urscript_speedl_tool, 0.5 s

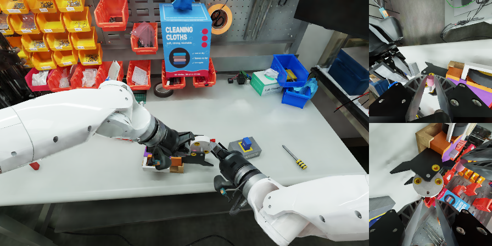R 104 526 400, -37 34 86, -64 -77 3, 26. L 3 518 366, 50 84 21, -86 50 6, 13. Camera 658, 0 73 69, 100 0 0

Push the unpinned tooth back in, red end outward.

speedl(in_tool([-0.042, -0.029, -0.042, 0.00, 0.45, -0.19]), a=5) # right
rq_move(175) # right
speedl(in_tool([0.041, -0.075, 0.070, 0.00, 0.00, 0.00]), a=5) # left
rq_move(255) # left
